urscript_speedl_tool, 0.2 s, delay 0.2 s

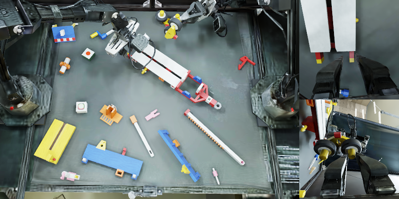R 118 840 625, -78 -8 -62, 23 -96 -16, 14. L -78 944 550, 20 97 -12, -58 2 -81, 26. Camera 993, 0 93 35, 100 0 0

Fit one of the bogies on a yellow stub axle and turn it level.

speedl(in_tool([0.000, 0.000, 0.000, 0.00, 0.00, 0.00]), a=5) # right
rq_move(255) # right
speedl(in_tool([-0.002, 0.000, 0.000, 0.00, 0.00, 0.00]), a=5) # left
rq_move(146) # left
